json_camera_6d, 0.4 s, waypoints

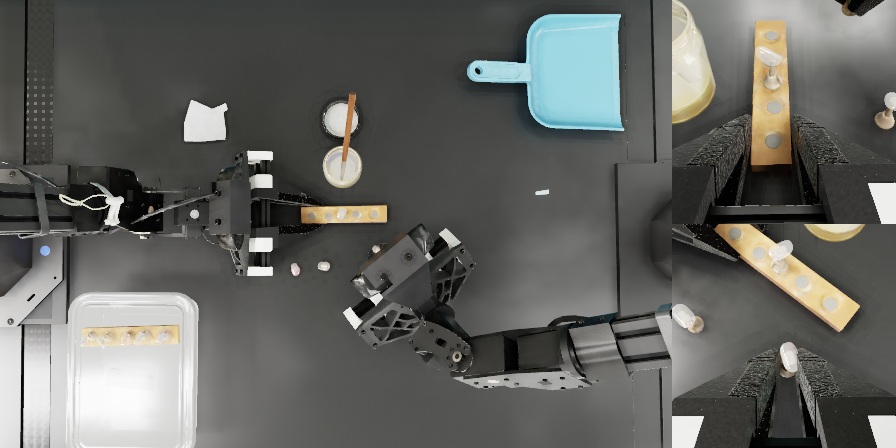R 54 38 736, -39 -47 79, 77 -63 0, 9. L -29 -11 767, 93 1 37, 1 100 -4, 20. Camera 778, -1 -3 -100
{"right": {"position": [0.054, 0.038, 0.736], "rotation": [-0.500, -0.612, -0.613, 0.773, -0.634, 0.002], "gripper": 0.009}, "left": {"position": [-0.029, -0.011, 0.767], "rotation": [0.371, -0.039, -0.928, 0.005, 0.999, -0.040], "gripper": 0.020}}

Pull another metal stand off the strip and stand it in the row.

{"right": {"position": [0.058, 0.047, 0.733], "rotation": [-0.274, -0.694, -0.665, 0.937, -0.349, -0.021], "gripper": 0.004}, "left": {"position": [-0.029, -0.011, 0.766], "rotation": [0.367, -0.042, -0.929, 0.010, 0.999, -0.041], "gripper": 0.000}}
